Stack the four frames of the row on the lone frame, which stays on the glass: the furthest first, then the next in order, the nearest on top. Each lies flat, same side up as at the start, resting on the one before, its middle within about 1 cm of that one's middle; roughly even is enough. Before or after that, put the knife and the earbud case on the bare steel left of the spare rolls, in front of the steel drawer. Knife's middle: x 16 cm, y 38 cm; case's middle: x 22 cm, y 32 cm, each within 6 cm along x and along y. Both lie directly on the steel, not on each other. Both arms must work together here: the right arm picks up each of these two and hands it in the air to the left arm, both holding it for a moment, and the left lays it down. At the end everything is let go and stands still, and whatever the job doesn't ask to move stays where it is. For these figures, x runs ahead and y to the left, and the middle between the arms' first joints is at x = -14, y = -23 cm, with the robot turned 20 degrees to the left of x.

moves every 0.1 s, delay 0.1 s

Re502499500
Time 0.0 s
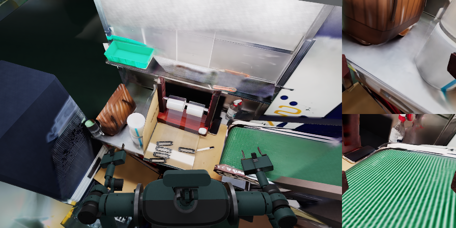C558 R612788366500535594595472511086e633785231 L399812383497538593596474513086e411803245

R499498502500498501500e511497503
R498498502500497502500e520493505
R498498502500496502500e528489506
R498498503500495502500e535484509
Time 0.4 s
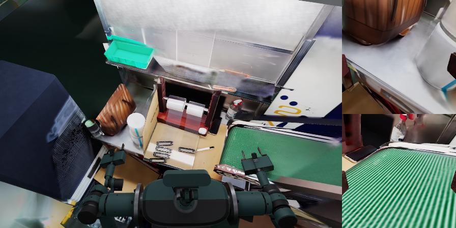C558 R612788365497536593596474513086e638782232 L399812383497538593596474513086e410803245

R498499503499495503500e541480512
R498499503497494504500e544475516
R497499503496493504500e547469519
R497499502496493504500e547462522
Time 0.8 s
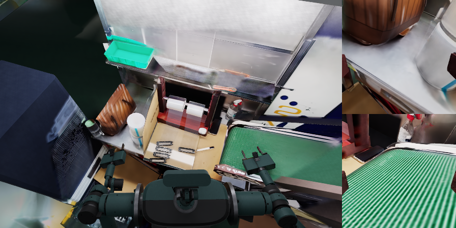C558 R612788366489539591596480520086e655772237 L399812383497538593596474513086e410803245

R497499502495493503500e547455526
R497499501493493503500e544451531
R497499501492494503500e539447533
R497500501491495502500e534443537
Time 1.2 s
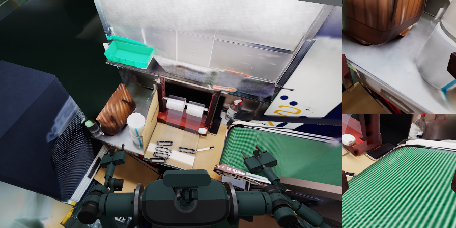C558 R611788367478546586595489530086e673754248 L399812383497538593596474513086e410803245

R498501500490495502500e527441538
R498500500490496502500e520440538
R497500499490498501500e513441539
R498501499490499500500e506442539
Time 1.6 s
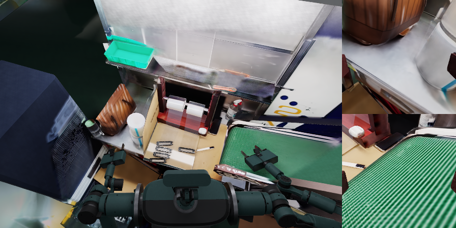C558 R610788366472556578594497535086e684732262 L399812383497538593596474513086e410803245

R498500499490499500500e500444538
R498500499491499499500e495448535
R498500499492500499500e491454532
R499500500493501499500e489460527
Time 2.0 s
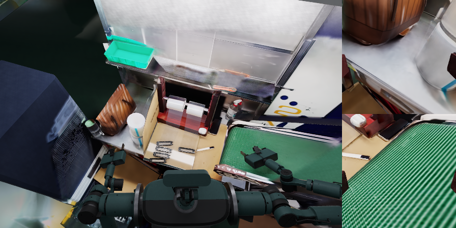C558 R609789366471567569593503536086e684709278 L399812383497538593596474513086e410803245

R499500500494501498500e488467524
R499500499495501498500e489473519
R499500499496501499500e491480512
Re494488506
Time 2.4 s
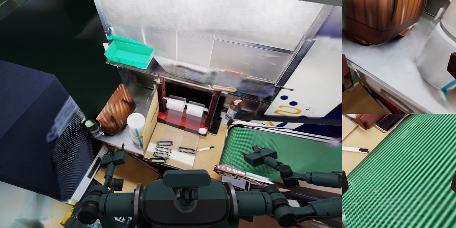C558 R609790365475574562594505533086e680695289 L399812383497538593596474513086e410803245

Re497494501
hold
hold
hold
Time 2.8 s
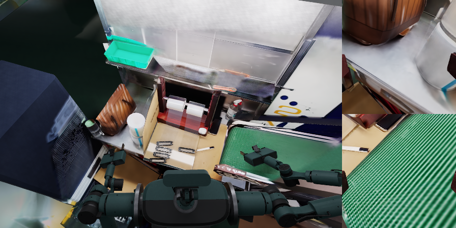C558 R609789365475575562594505532086e679693290 L399812383497538593596474513086e410803245

hold
hold
hold
R494501503499504501460 L506503495498506503460
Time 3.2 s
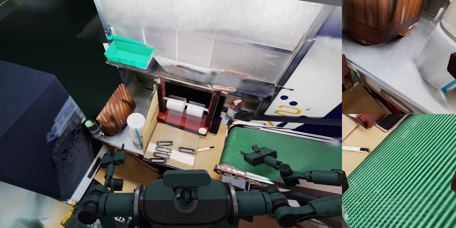C558 R609789365475575562594505533086e678692292 L399812383497538593596474513086e408803245

R488502506498508502460 L511505490496511505460
R479506508497514505471 L518509482492519509470
R472508511497520507489 L525511475489527512488
R464508515497523508495 L528513472488530513495
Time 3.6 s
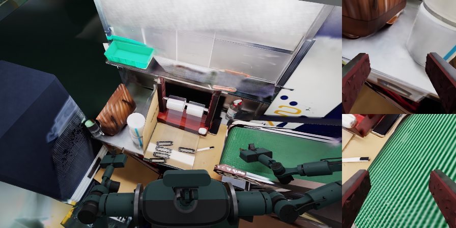C558 R603790369482575564598512514046e672692311 L405814378513546588599484494045e390799244

R460509517497526509500 L528514472488530514500
R458511516497527510500 L529514472488530513500
R457511516497527510500 L528513472488530513500
R459512517497528510500 L530511472489530513500
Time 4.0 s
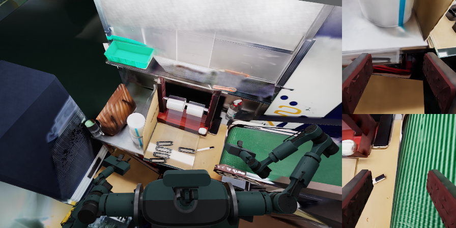C558 R587794376497576564592527472044e647698347 L418821366538566565588498452042e357786256

R460513516496528510500 L532510473490531513500
R461519515492525511500 L544505478492529510500
R464524515489524512500 L554499483494527507500
R470530512484523512500 L560490494499520501500
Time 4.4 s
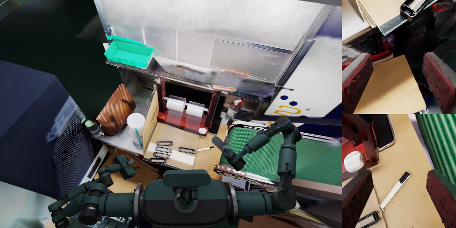C558 R571800382509581558572535440044e626705361 L433825355547580537562500421042e343779281

R476535510480521513500 L562485502503513496500
R482536508479519512500 L562483506504509493500
R486535507478518511500 L562481508504506490500
R489531506481516509500 L560481508504504490500e560535505
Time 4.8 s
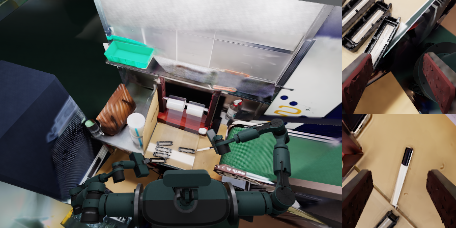C558 R562815387508595529542523412044e623715364 L459820353557578525542499409042e358791301

R491527505483514507500e487508504 L557482507505504491500e564534499
R494519503488508504500e484498503 L542487505503503493500
R495511502493504502500 L527491504502502496500
R498505501496502501500 L513496502e520508495
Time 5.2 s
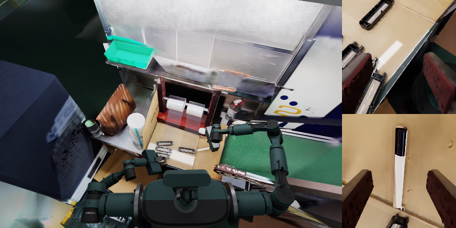C558 R558826389501600502522502402044e619721366 L483813356569568526536499407042e380803303

Re497497500 L503499500e512507492
Re497495500
hold
hold
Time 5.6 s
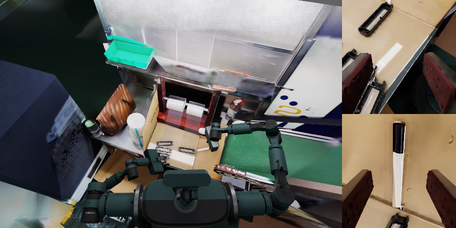C558 R557827389500600500521500402044e618721366 L485813357569567526535500406042e385805303

hold
R497511500500501499495
R494521500501502499495
R495522500501502500500
R497521500e486503502
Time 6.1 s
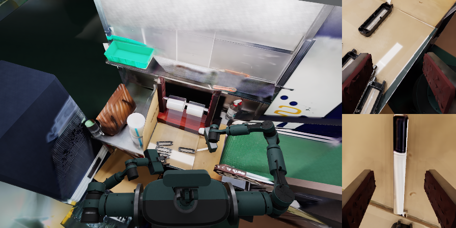C558 R556832389500600500519500402040e615724366 L485813357569567526535500406042e385805303

R498518500e486500501
R500515499
R500508500500501500461
R500502500500501500461
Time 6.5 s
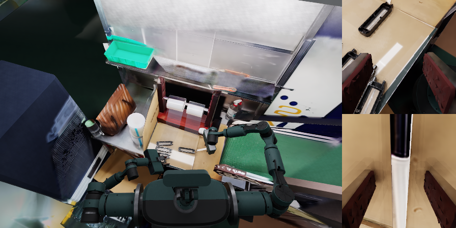C558 R555839389500600501518501402040e611726367 L485813357569567526535500406042e385805303

R500501500500500500477
R500500500500500500487
R500500500500500500487
R499500500500500500487
R499488500
R500475500
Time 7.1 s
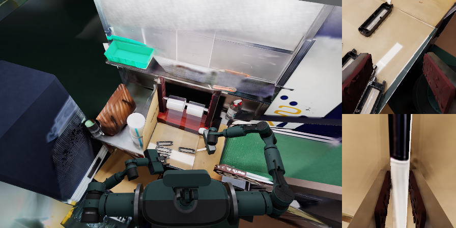C558 R555839389501600501518500402014e610725367 L485813357569567526535500406042e385805303

R484472493500498499490
R467474484500497497490
R452480477501495496490e452484499
R444485473501494496490e441488496
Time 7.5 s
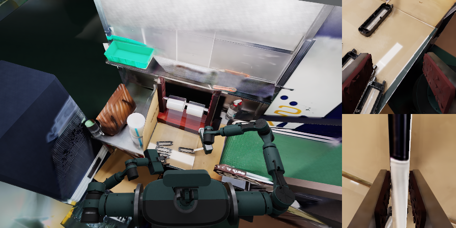C558 R549830385503600501520500402014e606720367 L485813357569567526535500406042e385805303

R440486471501493496490
R441487471501493496490
R444488473501494496490
R446488473501495496490
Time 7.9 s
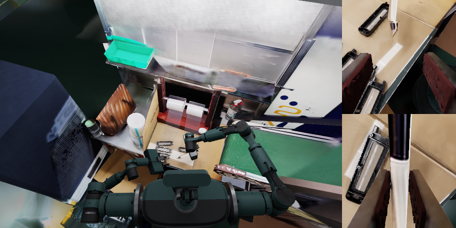C558 R521823373510599503530500405014e579717363 L485813357569567526535500406042e385805303

R459491479501496497490
R472494486500497498490e468497484
R487497493e483495490
R497499499
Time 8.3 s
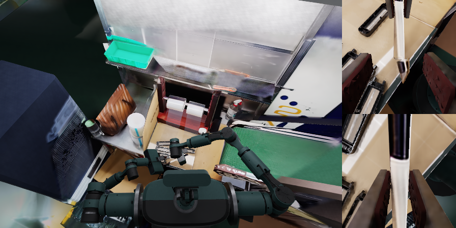C558 R506820365513599504534499406014e563718356 L485813357569567526535500406042e385805303

hold
hold
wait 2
L508504501499500499500
L515510501
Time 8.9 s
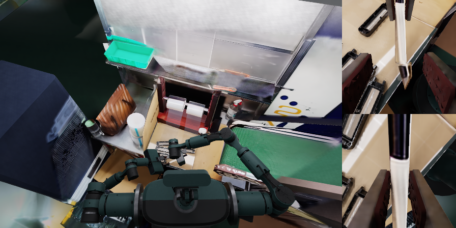C558 R505819364513599504535499406014e561717355 L485813357569567526535500406042e386805302

L515511502e526510486
L513511503e529511484
L512510502
L511509503
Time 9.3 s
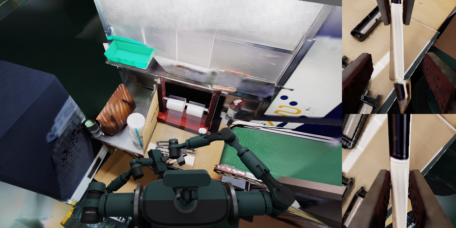C558 R505819364513599504535499406014e561717355 L491817358570567525535499406042e393808299

L507506502500499500460e516504491
L502502501500499500460e516504488
L501500500500500500473
L500500500500500500486
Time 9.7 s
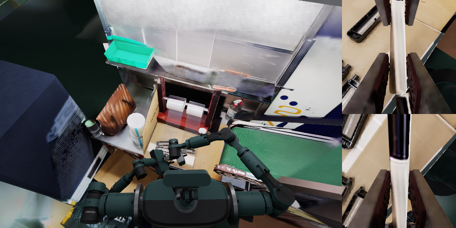C558 R505819364513599504535499406014e561717355 L494820359569567526536500407014e399810296

L500500500500500500486
L500500500500500500486e513503491
Le513503491
hold
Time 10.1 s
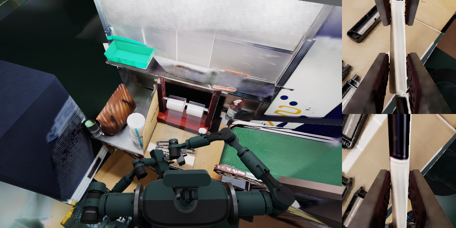C558 R505819364513599504535499406014e561717355 L494820359569567526535500407014e401810294

hold
hold
hold
R500500500500500500527
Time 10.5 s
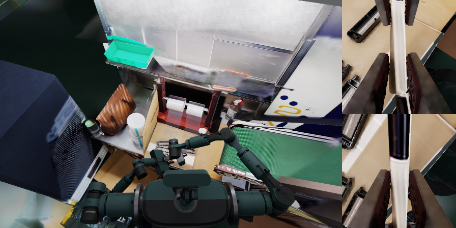C558 R505819364513599504535499406014e561717355 L494820359569567526536500407014e402810294

R500500500500500500527
R500494500500500500518 L488502498500502501490
R499488500 L476503496499504502490e486499494
R502482504502497498540 L457506493499506503490e468496493
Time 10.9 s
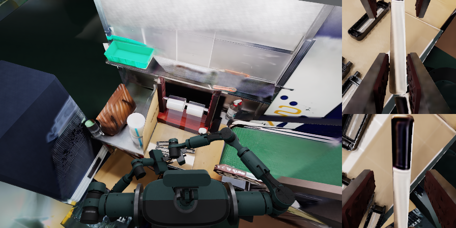C558 R505818364514599504535499406040e561716355 L492820359570567525535500406014e401810293

R505478507504494497540e497477494 L443509490499507504490
R515486517506489494530e498479494 L437510489499508505490
R525495526509484491512 L436509489499508504490
R528498527510483490500 L436509491499506504490
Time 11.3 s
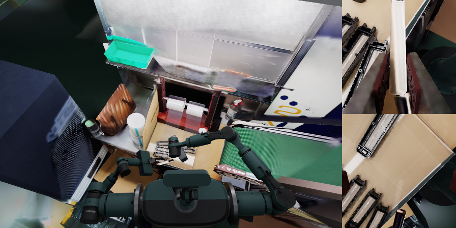C558 R509811369519597513547503412085e561708353 L466823354568572516523500403014e379805290

R528500527510483490500 L435509492499505504490
R528500528510483490500 L434508500499500504490
R527500527510482491500 L436506504498495503490
R527500527510482491500 L437505513499488502490
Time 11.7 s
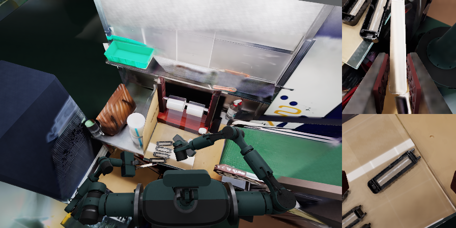C558 R521811381527590534569507428086e562705353 L438826353565575513519500402014e358793282

R528500529510482490500 L438503520499483502490e481479476
R528500528510483490500 L440501528499478501490e491487479
R528499527510483490500 L442500534500473500490
R526502526509484491500 L446501538500472500490
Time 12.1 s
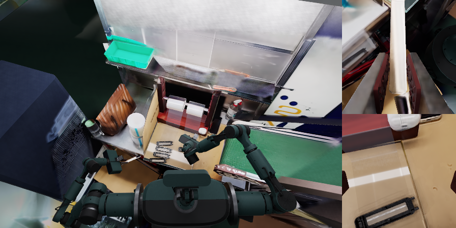C558 R533811394527579555587505451086e565702353 L412827363557577530546500411014e351785273

R523505525508486492500 L450501542500472500490
R516510522504492495500 L460504550500475500490
R510514519502497498500 L468507556500479501490
R506512513 L481508558501484501490
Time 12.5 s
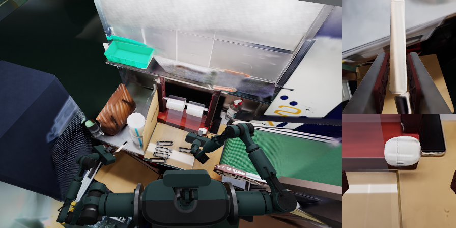C558 R542813403524571566594500465086e567702354 L393828379543577547575499434014e354788274

R503509508 L491510559501488500490
R502504504 L495508545501492500490
L497504530501495500490
L498501515
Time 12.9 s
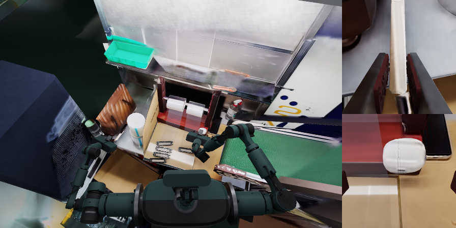C558 R543817407524570567594501466086e567705355 L387832403532577556587500451014e359792291

L500500503
hold
hold
R504508505499500499500 L499508500
R509515510 L499516500
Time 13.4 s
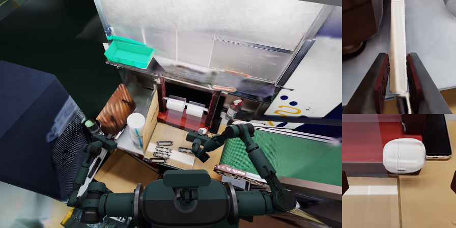C558 R543817408524571567594501466086e568706355 L387833406531576557588500452014e360793293

R509515511500500499494 L500515500
R507513511500499500494 L501510500
R505512511 L500506500
R505511510 L500503500
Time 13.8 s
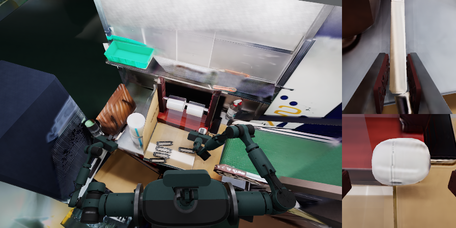C558 R546823412524571567594500467081e569711357 L387838406531576557588499452014e361794292

R503506506500500500460 L500501500500500500516
R501502502500500500460 L500500499500500500516
R500500500500500499460 L500500500500500500509
R500500500500500499460
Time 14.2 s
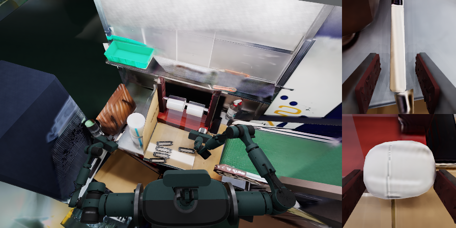C558 R547825415524571567594500467056e570713358 L387839406531576556588499452029e361794292

R500500500500501500460
R500500500500501500460
hold
hold
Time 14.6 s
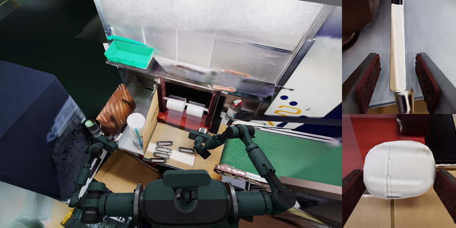C558 R548825415524571567594499466056e570714358 L387839406531576556588499452029e361794292

hold
R497490493 L498489495
R495479486500499500490 L496478491
R485482477499486496490 L499479476500503501500
R477489471498475493490 L503482461500506501500
R473495470498469491490 L510488448499509500500
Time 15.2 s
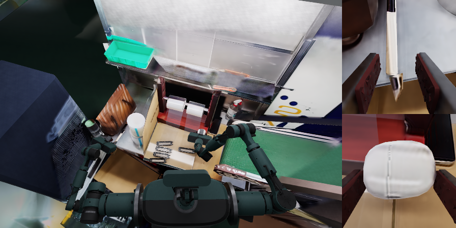C558 R543819407518571568598496479056e569706356 L387831399533576556586500450029e358792286

R471499468499465490490 L517490439499513500500
R471501468499465490490 L530494442499519500540
R471501469498465490490 L540499447499523500540
R471501468498465490490 L548500454500525500538
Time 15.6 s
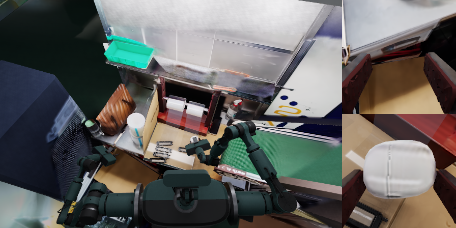C558 R530819393491572569593481531056e565700352 L397826375545576546572501430053e354788272

R471501468498465490490 L552501459500527500519
R471501468498465490490 L555500465501526499500
R471501468498465490490 L557500469502524499500
R471501469498465490490 L561497476504521497500
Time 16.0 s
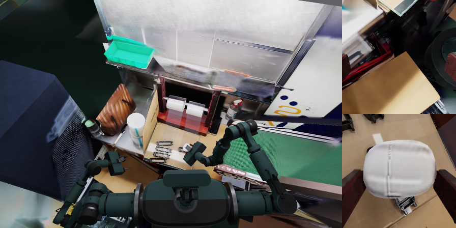C558 R518820379468577556560470575056e565696350 L421827357560576526539500408082e352787272

R472501468498465490490 L563494482506518495500
R473501469499466491490 L565492491509514494500
R474501470499468491490 L565490498511509492500
R481501478499477493490 L566488503511506490500
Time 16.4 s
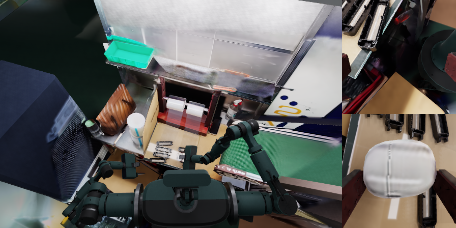C558 R506821365457584533509467594056e565692348 L448825351570569517515509402082e360794279

R487501486499484496490 L565487508512504489500e542525503
R493500493499492498490 L563487508512503489500
R498499499 L561487507511502490500
L544490506508501492500
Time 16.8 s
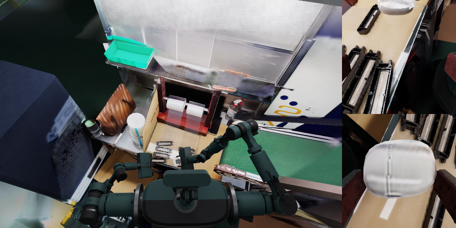C558 R502821359456587523487469594056e565692348 L476820354581554524512525404082e376804280

L528493504506501495500
L514497502503500498500
L504499500
hold
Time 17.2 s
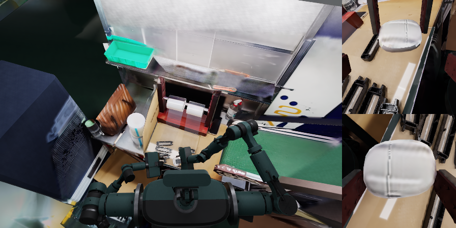C558 R501821359456587523487468594056e565692348 L486817356584546527512532406082e385808279

Le496499503
Le496499503
hold
hold
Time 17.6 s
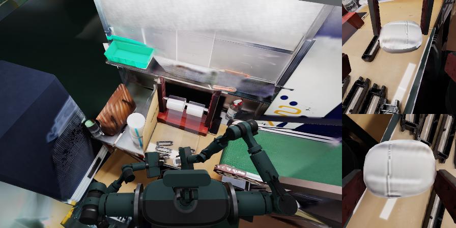C558 R501821359456587523487468594056e565692348 L487817356584546527513532406082e385808279

hold
L508505502
L516511504500501499500
L517511504
L515508504
L514507504
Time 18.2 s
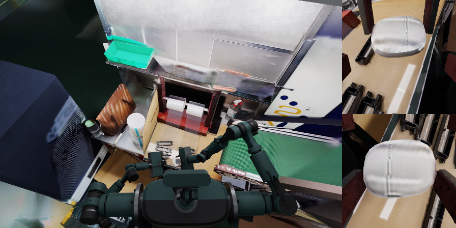C558 R501821359456587523487468594056e565692348 L492821357585546527512531406082e389809281

L514507504
L508503503500500500460
L503500501500500500460
L501500500500500500460
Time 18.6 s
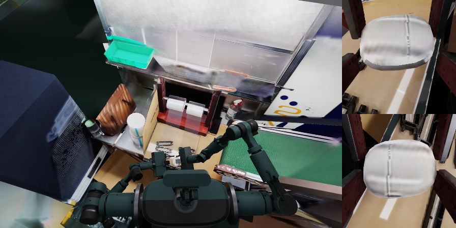C558 R501821359456587523487468594056e565692348 L496824359585546526512531406060e392810283

L500500500500500500460
L500500500500500500460
L500500500500500500460
hold
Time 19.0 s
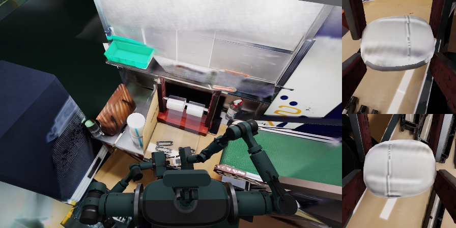C558 R501821359456587523487468594056e565692348 L497824359585546526512531406054e393810283

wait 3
R500500500500500500520
R500500500500500500520
R503494498500500500514 L487501498498500502490
R506488497 L473501496496499504490
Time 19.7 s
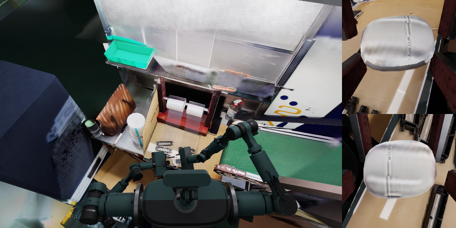C558 R502820359456587523487468594075e566691348 L496824359585547526512531406054e391809283

R507486506498501502472 L454503493492498507490
R506485514496501504472 L440505490490498509490
R500495529493501506487 L433506490490498510490
R495506540490502507500 L432506490489498510490
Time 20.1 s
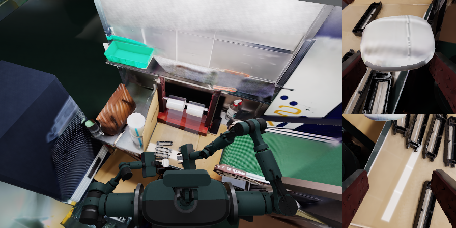C558 R503815363452586519489472595050e575691352 L475825356578558522512521403054e378805282

R494512543489503507500 L432506492489497510490
R493512545490502508500 L431505493490495510490
R493510545490502508500 L432504500491489508490
R493512543489502508500 L432503509491483506490e467469482
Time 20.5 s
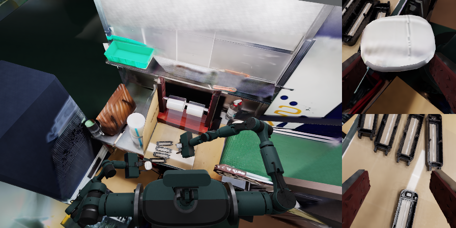C558 R500819382444582508493486599049e594710364 L445826353568571518518507402054e358793280

R493513537490502507500 L435502521493475504490e481480477
R492513530491502506500 L439501530496469503490
R489516520495501503500 L446500537498466502490
R485518509497501502500 L453500542500464501490
